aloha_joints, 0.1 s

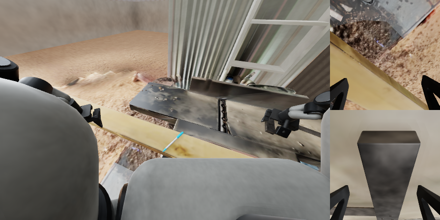R joints -43 88 -56 -83 -64 -40 -20, 398 -552 15, 25 -18 -95, 58 81 0, 82. L joints -71 107 -71 -117 -31 -60 -52, 280 369 144, -1 0 -100, -41 91 0, 89. Torso joints 600. Base. Camera 65 61 476, 69 0 -72, 0 -100 0
[-1.242, 1.863, -1.231, -2.044, -0.545, -1.053, -0.908, 0.99, -0.758, 1.528, -0.970, -1.450, -1.111, -0.692, -0.354, 0.91, 0.600, 0.000, 0.000, 0.000]

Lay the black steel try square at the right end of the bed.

[-1.242, 1.863, -1.231, -2.044, -0.545, -1.053, -0.908, 0.99, -0.758, 1.534, -0.967, -1.457, -1.110, -0.698, -0.356, 0.92, 0.600, 0.000, 0.000, 0.000]
